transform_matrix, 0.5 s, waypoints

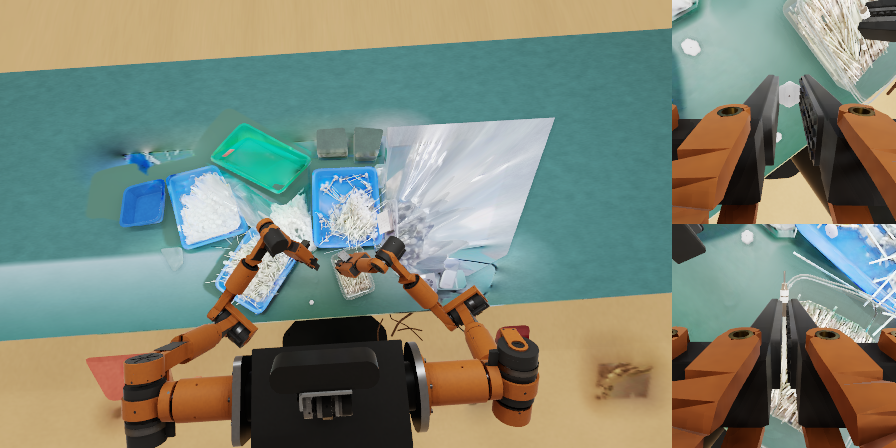R 363 -38 123, 24 33 -91, 67 -74 -9, 3. L 362 53 130, -17 -35 -92, -44 -81 39, 13. Camera 76 -26 1447, 31 -1 -95, -6 -100 -1
right matrix: 0.708 0.665 0.236 0.363 0.586 -0.740 0.328 -0.038 0.393 -0.094 -0.915 0.123; gripper: 0.003
left matrix: 0.882 -0.438 -0.172 0.362 -0.470 -0.811 -0.349 0.053 0.013 0.389 -0.921 0.130; gripper: 0.013

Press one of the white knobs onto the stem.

right matrix: 0.434 0.860 0.267 0.370 0.670 -0.507 0.543 -0.028 0.602 -0.056 -0.796 0.147; gripper: 0.000
left matrix: 0.915 -0.323 -0.239 0.376 -0.402 -0.735 -0.546 0.042 0.001 0.596 -0.803 0.175; gripper: 0.006
